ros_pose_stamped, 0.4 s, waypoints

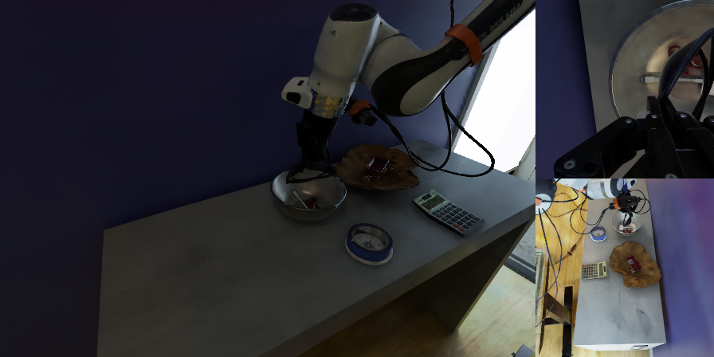R 610 392 138, 33 -6 -94, -93 16 -34, 8. Camera 162 782 458, 72 -44 -53, -53 -85 -1
pose: {position: {x: 0.6098, y: 0.3924, z: 0.1377}, orientation: {x: -0.634, y: 0.754, z: -0.134, w: 0.109}}
gripper: {position: 0.0079}

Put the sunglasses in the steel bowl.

pose: {position: {x: 0.6097, y: 0.3921, z: 0.1155}, orientation: {x: -0.633, y: 0.755, z: -0.132, w: 0.109}}
gripper: {position: 0.0000}
